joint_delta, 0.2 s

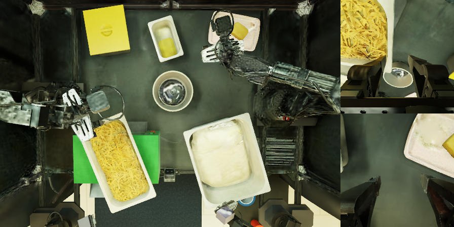R joints -26 -3 35 -32 42 71, 225 -172 120, 46 13 -88, 25 -97 -1, 63. L joints -8 -34 32 -1 76 -35, -39 238 245, -6 -25 -97, 89 43 -16, 40. Camera 0 -1 871, -5 0 -100, 0 -100 0

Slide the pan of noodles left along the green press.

L469540455507557487499
